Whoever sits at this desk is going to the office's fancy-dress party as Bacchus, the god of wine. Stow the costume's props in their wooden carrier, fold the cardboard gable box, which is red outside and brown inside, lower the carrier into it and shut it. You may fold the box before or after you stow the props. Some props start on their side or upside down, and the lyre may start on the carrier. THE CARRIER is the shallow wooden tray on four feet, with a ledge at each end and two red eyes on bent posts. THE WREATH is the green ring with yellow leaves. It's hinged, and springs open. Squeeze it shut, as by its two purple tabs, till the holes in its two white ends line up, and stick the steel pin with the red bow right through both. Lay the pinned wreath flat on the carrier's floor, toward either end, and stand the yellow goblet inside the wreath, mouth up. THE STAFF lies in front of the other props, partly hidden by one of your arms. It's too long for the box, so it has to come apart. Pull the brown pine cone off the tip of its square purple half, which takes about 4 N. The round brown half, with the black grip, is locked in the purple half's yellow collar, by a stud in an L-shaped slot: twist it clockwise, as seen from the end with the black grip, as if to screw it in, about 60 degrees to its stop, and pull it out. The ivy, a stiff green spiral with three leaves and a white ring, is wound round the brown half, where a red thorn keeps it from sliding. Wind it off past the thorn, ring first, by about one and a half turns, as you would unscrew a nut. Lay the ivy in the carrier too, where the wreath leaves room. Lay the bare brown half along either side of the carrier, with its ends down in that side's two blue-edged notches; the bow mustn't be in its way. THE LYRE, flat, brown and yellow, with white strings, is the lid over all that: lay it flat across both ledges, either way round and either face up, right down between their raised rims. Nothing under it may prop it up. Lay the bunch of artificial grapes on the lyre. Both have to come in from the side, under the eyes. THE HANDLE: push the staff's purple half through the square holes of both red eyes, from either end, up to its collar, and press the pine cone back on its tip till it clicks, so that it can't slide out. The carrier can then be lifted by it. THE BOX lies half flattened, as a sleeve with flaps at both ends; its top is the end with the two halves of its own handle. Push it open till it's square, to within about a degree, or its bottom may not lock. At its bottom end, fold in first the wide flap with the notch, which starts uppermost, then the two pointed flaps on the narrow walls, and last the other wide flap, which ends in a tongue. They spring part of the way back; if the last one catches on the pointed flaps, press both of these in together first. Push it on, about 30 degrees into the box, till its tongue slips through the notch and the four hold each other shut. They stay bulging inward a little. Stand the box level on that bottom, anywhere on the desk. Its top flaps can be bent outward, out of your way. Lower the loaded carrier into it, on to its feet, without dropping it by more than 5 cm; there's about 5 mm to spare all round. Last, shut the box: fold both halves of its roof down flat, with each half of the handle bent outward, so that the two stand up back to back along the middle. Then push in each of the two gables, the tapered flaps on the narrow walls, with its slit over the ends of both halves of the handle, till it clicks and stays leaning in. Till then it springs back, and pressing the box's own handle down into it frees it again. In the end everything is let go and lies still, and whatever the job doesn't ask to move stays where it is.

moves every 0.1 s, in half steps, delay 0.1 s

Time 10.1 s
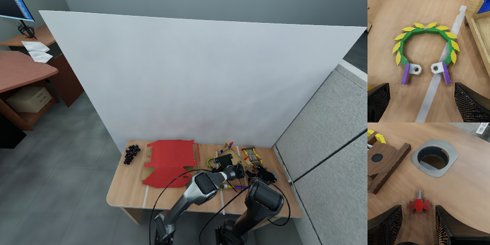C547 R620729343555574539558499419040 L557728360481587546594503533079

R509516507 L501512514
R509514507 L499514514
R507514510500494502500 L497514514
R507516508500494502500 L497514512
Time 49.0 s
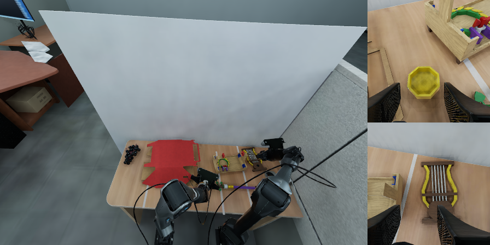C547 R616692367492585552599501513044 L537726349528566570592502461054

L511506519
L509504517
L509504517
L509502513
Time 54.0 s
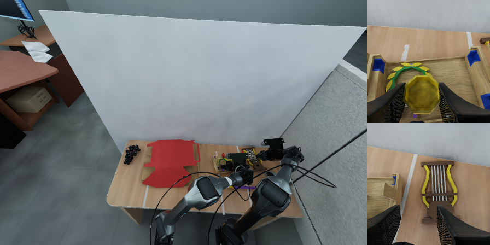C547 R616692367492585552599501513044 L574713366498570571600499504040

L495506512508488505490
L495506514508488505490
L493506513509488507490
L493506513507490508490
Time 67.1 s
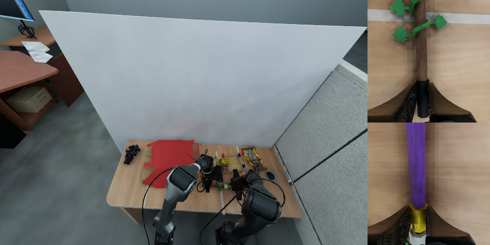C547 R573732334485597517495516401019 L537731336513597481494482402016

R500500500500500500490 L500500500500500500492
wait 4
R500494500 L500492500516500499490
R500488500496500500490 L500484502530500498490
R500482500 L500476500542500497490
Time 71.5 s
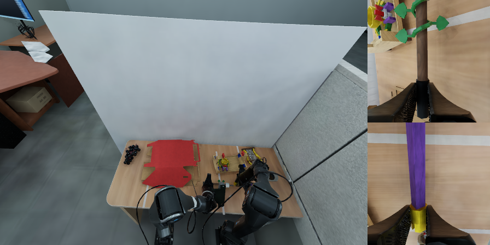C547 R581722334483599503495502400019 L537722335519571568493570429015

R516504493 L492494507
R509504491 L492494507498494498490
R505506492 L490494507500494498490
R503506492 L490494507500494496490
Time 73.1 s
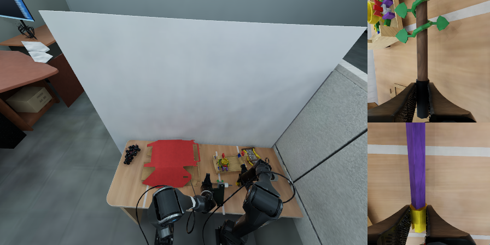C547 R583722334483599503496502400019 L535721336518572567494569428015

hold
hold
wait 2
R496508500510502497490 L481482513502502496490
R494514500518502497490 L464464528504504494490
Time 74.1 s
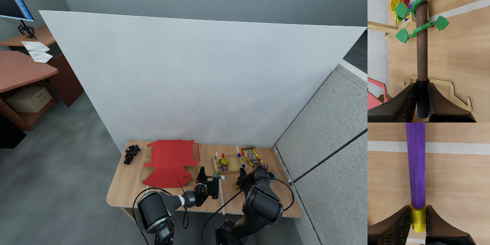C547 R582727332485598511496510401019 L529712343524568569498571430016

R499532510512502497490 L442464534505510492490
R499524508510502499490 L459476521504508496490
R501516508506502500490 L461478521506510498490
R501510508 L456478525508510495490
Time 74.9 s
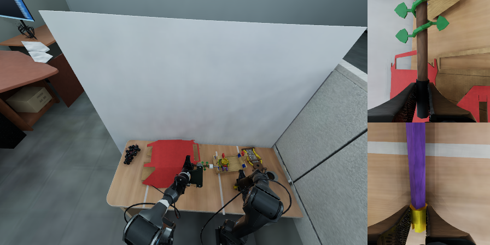C547 R582732333486598516496515401019 L510702356531560574502577436016

R498500506 L472474534510510495490
R498500506 L474478536508508493490
R498500506 L467482544505508492490
R498500504 L456478555507508489490
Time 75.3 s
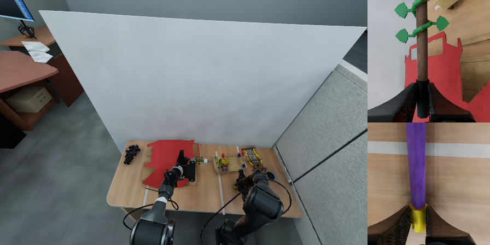C547 R582732333486598516495515401019 L503697364535555576503581441016

L472484538506510494490
L472486536506510494490
L465486540505510492490
L453484551507510489490
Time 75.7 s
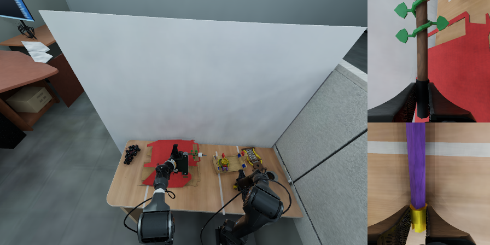C547 R582732333486598517494516401019 L495693371538550578504583444016

L468488536505508492490
L468488534505508492490
L463488539507510489490
L451484547509510487490
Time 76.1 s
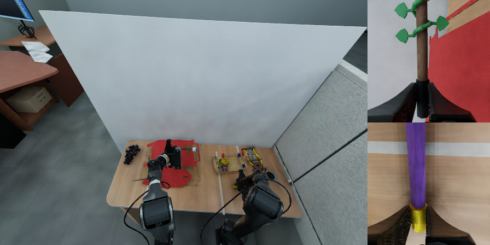C547 R582732333486598517494516401019 L487691379542545579507585448016

L466488534505508492490
L466488532507508491490
L458486537509510489490
L453486541511510489490
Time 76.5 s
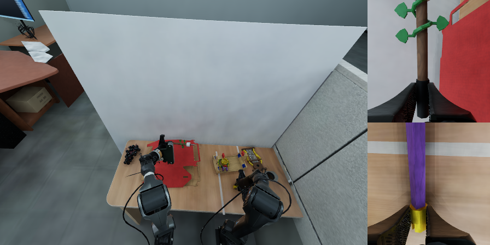C547 R582732333486598517494516401019 L479688386546540580509587452016

L464488530507508491490
L472490524507508491490
L477492522507508491490
L479494521507508491490
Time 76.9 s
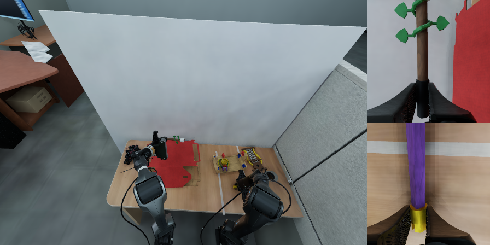C547 R582732333486598516494516401019 L472686391548534581511589456016

L481494517506506494490
L485494515506506494490
L491494511504506494490
L493496509504506494490
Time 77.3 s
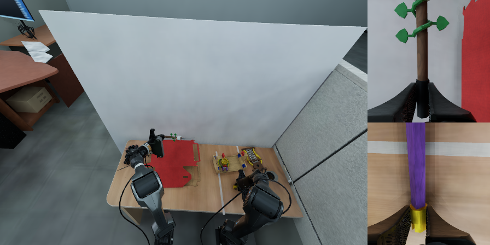C547 R582732333486598516494516401019 L467685394550530581512590459016

L495498508502504494490
L495498508502504494490
L495498508502504494490
L498500504502504494490
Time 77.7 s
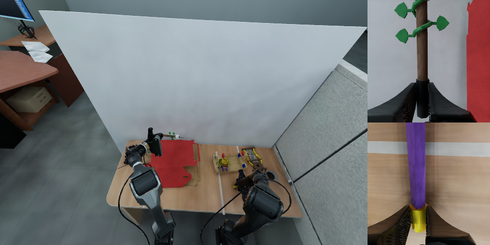C547 R582732333486598516494516401019 L465684396551529581512591460016

L502502500500504494490
L506502500500504494490
L508502499500504494490
L508502497500504494490
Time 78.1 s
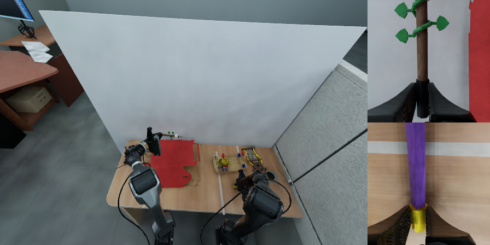C547 R582732333486598516494516401019 L465684397551528581512591461016

L508502497500504496490
L506502500
hold
R500500500500500500516
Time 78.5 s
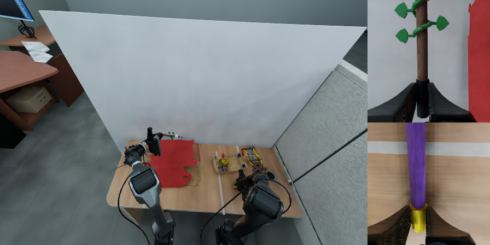C547 R582732333486598516494516401019 L465684396553527580513591460016

R500500500500500500516
R500500500500500500511
hold
hold
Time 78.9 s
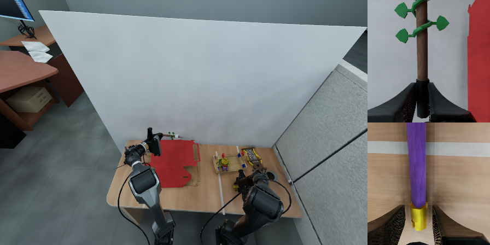C547 R582732333486598516494516401033 L466684396553527580513591460016

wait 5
R502468498500502502508
R502436496502504504508
R477420522507514514505
R453420545510524523500
R430424561510530533500
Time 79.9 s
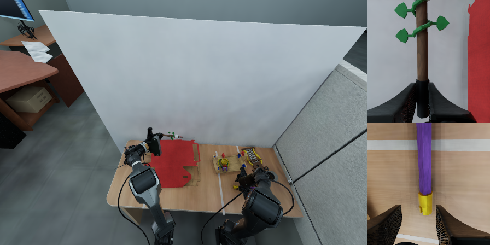C547 R580723336483596520488518402041 L466684396553527580513591460016

R416422566511530537500
R410414564511526541500
R406410560509524543500
R401404555507520546500
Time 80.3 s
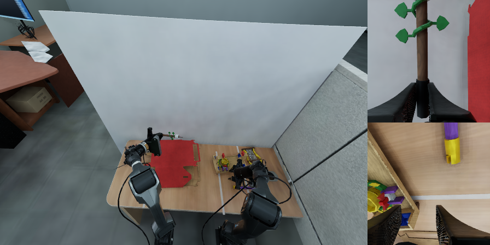C547 R566712347467590529469519407041 L466684396553527580513591460016

R397402551505518548500
R395404551503516548500
R391406553503512550500
R401420553501508546500
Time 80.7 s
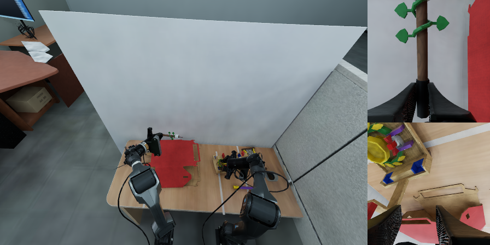C547 R550699356449578536456512411041 L466684396553527580513591460016

R413436550499506540500
R423450547498504536500
R448466532498504526500
R446468532496502526500
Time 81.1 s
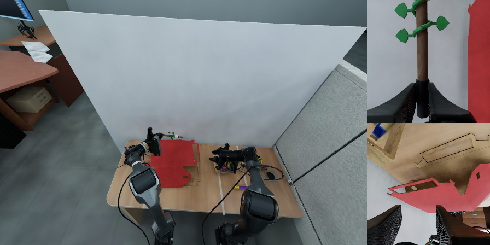C547 R538691364437567538451504413041 L466684396553527580513591460016

R440466538496502528500
R429460545496502532500
R423458545494502534500
R421458545492502537500
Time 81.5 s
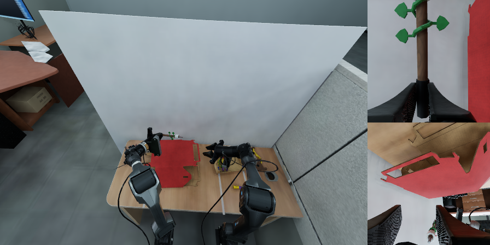C547 R528687370428558538450495413041 L466684396553527580513591460016

R427460543492502535500
R425458541490502535500
R426458539490502535500
R432460535490502531500
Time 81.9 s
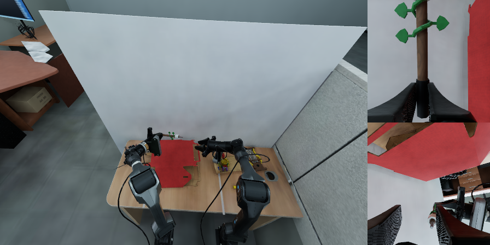C547 R516682377419546536452482414041 L466684396553527580513591460016

R452470525493500522500
R461474521495500520500
R465476516495500518500
R465476514493500517500
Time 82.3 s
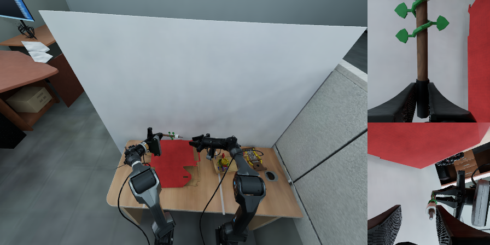C547 R509680380415539535454473416041 L466684396553527580513591460016

R467476512495500514500
R473478510495500512500
R477480510497500512500
R479482509497500512500
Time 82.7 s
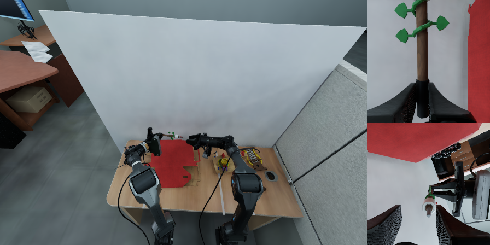C547 R505678382412535534455468416041 L466684396553527580513591460016

R481482509497500510500
R481482509497500510500
R484482507499500508500
R488484505498500506500
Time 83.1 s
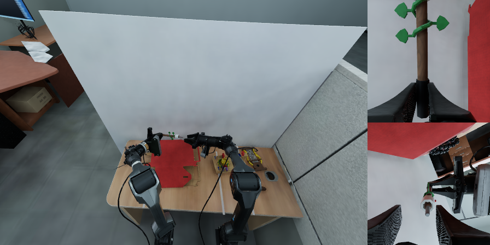C547 R502677383411532533456465417041 L466684396553527580513591460016

R494486504
R496486504
R496488502
R496488502
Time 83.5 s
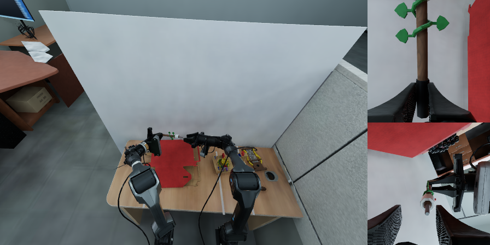C547 R502677383411531533456465417041 L466684396553527580513591460016

R496490500
R496494500
R498496498
hold
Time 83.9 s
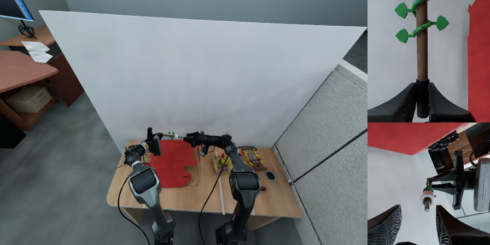C547 R502676384411530534456464417041 L466684396553527580513591460016

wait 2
R482500499506496502500
R464498500512492501500
R454500503514492499500
R457504509512496499500
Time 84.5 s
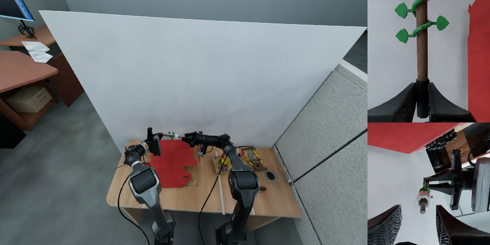C547 R497676383409528531460467415041 L466684396553527580513591460016

R475506512508500497500
R481508515
R483508515
R483508513
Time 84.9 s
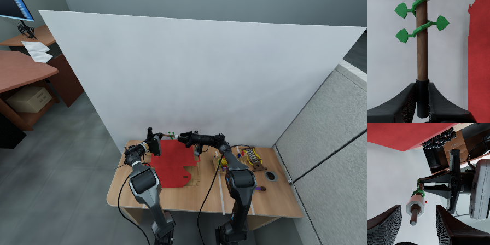C547 R492677384409528531461469413041 L466684396553527580513591460016

R489506511
R491506511
R491504513
R487506513
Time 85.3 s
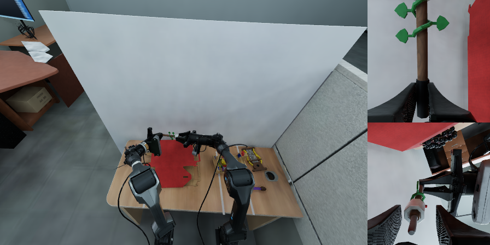C547 R490677385409528531461469413041 L466684396553527580513591460016

R487506513
R489506511
R497504508
R500502506
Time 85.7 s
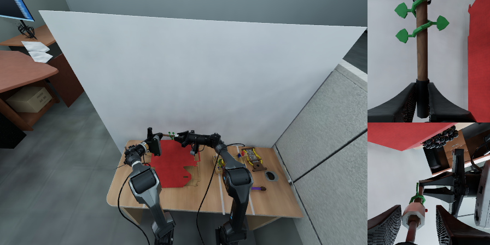C547 R488678386409528531461469413041 L466684396553527580513591460016

R502502506
R502502506
R502502506
R502502506
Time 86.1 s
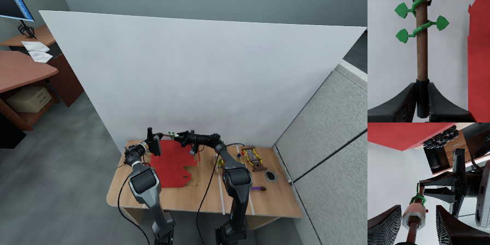C547 R488678386409528531460469414041 L466684396553527580513591460016

hold
hold
R500500500500500500469
R500500500500500500469
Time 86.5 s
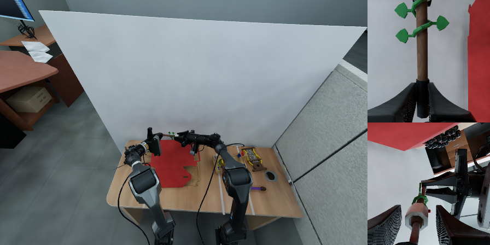C547 R488678387410528532460470414029 L466684396553527580513591460016

R500500500500500500482
R500500500500500500489
R500500500500500500489
R500500500500500500489
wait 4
R500500500541488485490
R500500500584476470490
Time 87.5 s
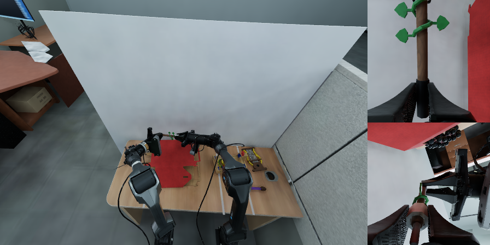C547 R488678387410528532460474412022 L465684396553527580513591460016

R500500500616466460490
R500500500627462455490
R500500498631462453490
R500500498633462453490
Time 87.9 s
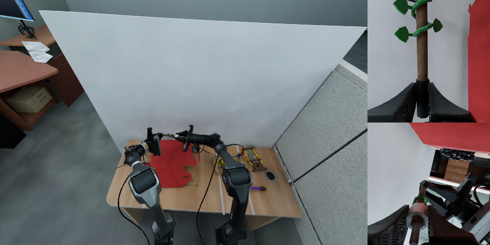C547 R488678387410528533481542411022 L465684396553527580513591461016

R500500498633460451490
R500502496633460451490
R506500494606468461490
R511500491578476471490
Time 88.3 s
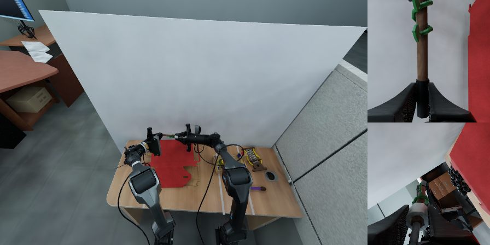C547 R488678388410528533513591460022 L465684396553527580513591461016

R509500491584474468490
R505500490604468461490
R505500490623462454490
R505500492631460451490
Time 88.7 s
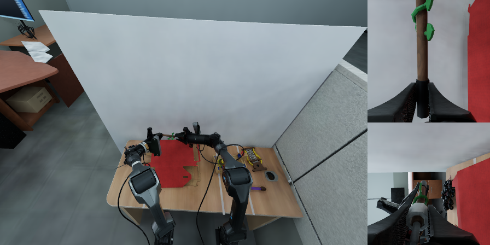C547 R489678388410527533533594513022 L465684396553527580513591460016

R505500492633460449490
R505500492635460449490
R505500492635460451490
R503500492635460451490
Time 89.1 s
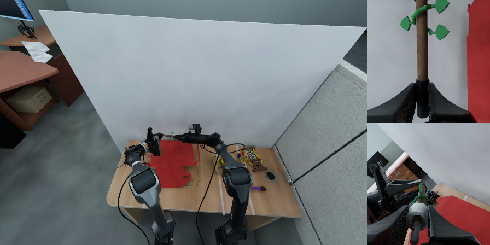C547 R489677388409527533542548577022 L465684396553528580513591460016

R509500491606470461490
R515498489576478471490
R515500491539488483490
R511500491518494493490
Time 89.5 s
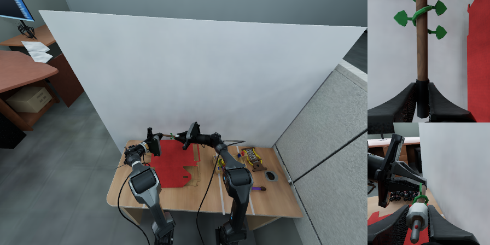C547 R489677387409527533533497594022 L465684396553527580513591460015

R510502493506498496490
R510502493
R510502493
R510502493
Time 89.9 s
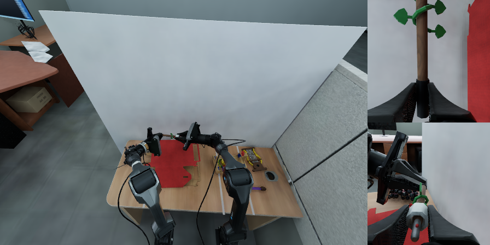C547 R489677387410527533533495594022 L465684396553527580513591460015

R508502493
R506502496
R504504496
R502504496
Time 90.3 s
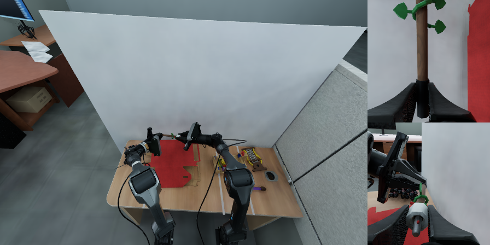C547 R490676387410528533533494594022 L465684396553527580513591460015

R500504498
R500504498
R498504498
R498504498
R498504498
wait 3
R498502498500500500514
R498502498500500500514
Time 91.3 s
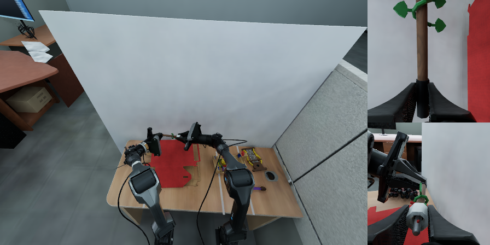C547 R490677387410528533533494594025 L465684396553527580513591460015

R498500500500500500510
R498490504
R498488504
R498488504
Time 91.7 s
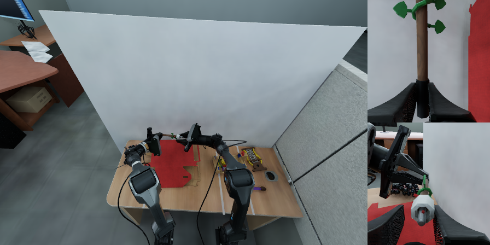C547 R491678386410530532532495595035 L465684397553527581514591460015

R498488504461512517500
R498490504420524531500
R500492504387534544500
R500498504375538545500
R500500504373538545500
